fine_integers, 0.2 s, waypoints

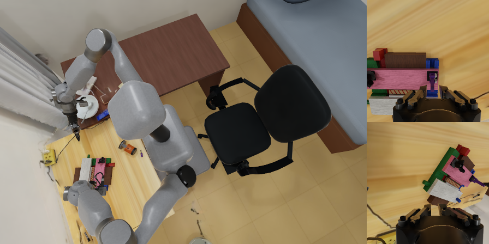R 467 -269 131, 34 61 -72, -26 79 55, 14. L 474 40 90, 21 -11 -97, 41 91 -1, 24. Camera -7 210 1188, -13 -28 -95, -90 43 0
46666,-26915,13119,-1884,25724,8745,1432,47385,4027,9036,6072,28412,-916,2445

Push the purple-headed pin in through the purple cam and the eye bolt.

46747,-26941,13155,-1892,25744,8725,1348,42855,3465,12685,9184,27681,-1044,2604
